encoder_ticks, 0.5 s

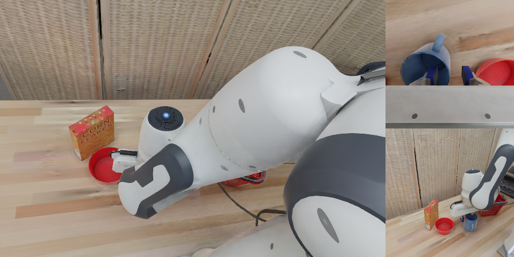R joints 16 -6 15 -172 8 166 79, 269 147 96, 0 0 -100, 17 98 0, 41. Camera -16 245 806, 51 -29 -81, -17 -96 24
2232,1984,2217,88,2137,3942,2949,41

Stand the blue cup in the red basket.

2221,2009,2221,90,2114,3965,2963,40
